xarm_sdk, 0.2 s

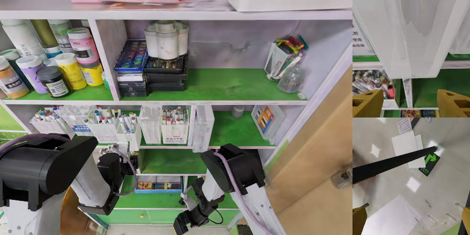R 242 -37 -206, -25 51 -82, 39 -73 -57, 94. L 443 211 27, 92 -1 -40, -1 -100 0, 51. Camera 61 3 605, 73 1 -68, 1 -100 0
right.set_servo_cartesian([242.1, -37.1, -205.7, -145.4, -1.0, 27.3])
right.set_gripper_position(847)
left.set_servo_cartesian([442.8, 210.6, 27.2, 179.9, -66.2, -0.2])
left.set_gripper_position(461)

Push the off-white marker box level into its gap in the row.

right.set_servo_cartesian([242.2, -36.9, -205.6, -145.3, -1.0, 27.3])
right.set_gripper_position(850)
left.set_servo_cartesian([437.2, 210.6, 32.6, 178.8, -66.4, 1.8])
left.set_gripper_position(274)
